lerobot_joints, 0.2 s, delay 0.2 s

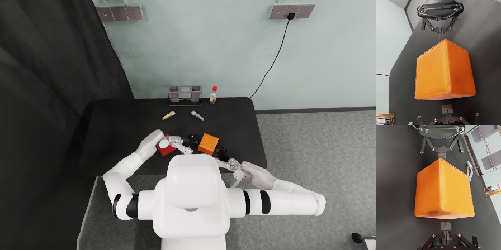R joints 0 73 -51 -120 0 16 -13, 369 -195 56, 76 40 -52, 64 -30 71, 0. L joints -39 31 63 -79 18 -18 -33, 436 -60 53, 18 -83 -52, -64 30 -71, 0. Camera -111 23 1227, 50 -2 -87, -3 -100 1
{"right_j1.pos": 0.4, "right_j2.pos": 72.7, "right_j3.pos": -51.1, "right_j4.pos": -119.7, "right_j5.pos": 0.1, "right_j6.pos": 16.1, "right_j7.pos": -12.8, "right_grip.pos": 0, "left_j1.pos": -38.9, "left_j2.pos": 30.5, "left_j3.pos": 63.4, "left_j4.pos": -78.9, "left_j5.pos": 18.2, "left_j6.pos": -18.5, "left_j7.pos": -33.2, "left_grip.pos": 0}

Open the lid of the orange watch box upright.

{"right_j1.pos": -1.2, "right_j2.pos": 70.1, "right_j3.pos": -53.3, "right_j4.pos": -119.7, "right_j5.pos": -6.2, "right_j6.pos": 18.0, "right_j7.pos": -17.8, "right_grip.pos": 0, "left_j1.pos": -35.9, "left_j2.pos": 32.0, "left_j3.pos": 63.6, "left_j4.pos": -80.5, "left_j5.pos": 22.5, "left_j6.pos": -21.3, "left_j7.pos": -26.2, "left_grip.pos": 0}
